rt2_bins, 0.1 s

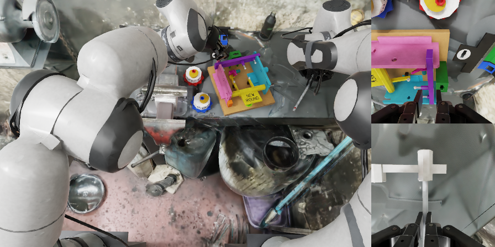R 623 -482 57, -9 -22 -97, -55 -80 23, 8. L 686 -137 149, 16 -54 -83, 96 28 0, 24. Camera 72 -2 922, 39 0 -92, 2 -100 1

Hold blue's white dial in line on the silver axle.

0 132 129 131 131 125 119 255 128 128 128 128 128 128 187
